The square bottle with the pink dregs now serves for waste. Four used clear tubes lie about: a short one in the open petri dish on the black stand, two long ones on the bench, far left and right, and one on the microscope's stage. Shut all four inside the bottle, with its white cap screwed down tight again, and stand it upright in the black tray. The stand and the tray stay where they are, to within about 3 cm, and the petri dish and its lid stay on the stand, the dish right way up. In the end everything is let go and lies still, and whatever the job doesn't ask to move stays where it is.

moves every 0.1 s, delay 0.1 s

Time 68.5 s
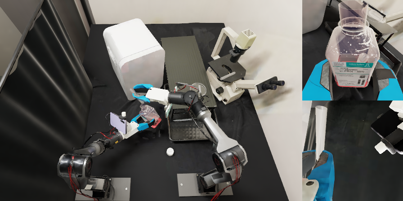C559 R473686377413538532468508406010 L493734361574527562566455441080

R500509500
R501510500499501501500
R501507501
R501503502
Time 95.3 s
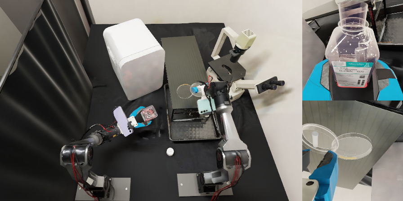C559 R564708395494584555402506479030 L490738368576533555545534417080

R514501508500508497500
R513501508500508497500
R513501508500508497500
R513500508500508497500
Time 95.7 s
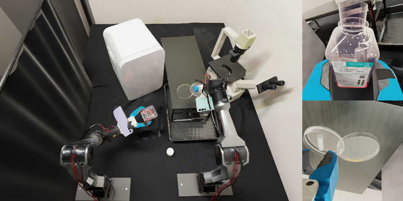C559 R567709396500585553401507488030 L490738368576533555545534417080

R513500508500507496500
R511500507501505497500
R509499506501503497500
R507498505502501498500
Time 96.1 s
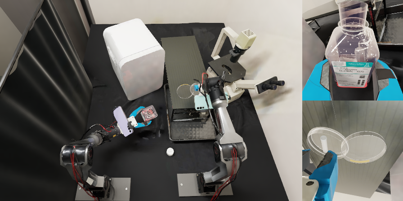C559 R569710396505586551400508496030 L490738368576533555545534417080

R506497505502500498500
R506497505502500497500
R505497505502500497500
R504497505
